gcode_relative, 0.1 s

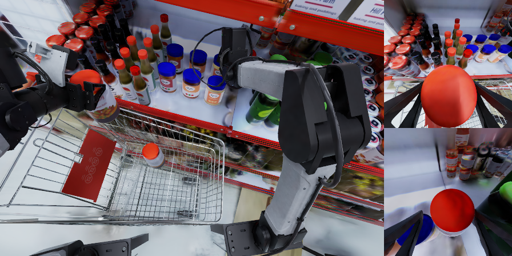R 558 -275 138, 73 -51 -45, -58 -81 -3, 93. L 412 205 203, 78 -35 -52, -41 -91 1, 82. Camera 61 -9 583, 45 -11 -88, -12 -99 6

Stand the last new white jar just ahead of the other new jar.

T1 G91 G1 X-12.0 Y7.1 Z4.8 A-0.3 B-0.2 C0.2 S93.3
T2 G91 G1 X0.0 Y0.0 Z0.0 A0.0 B0.0 C0.0 S41.1
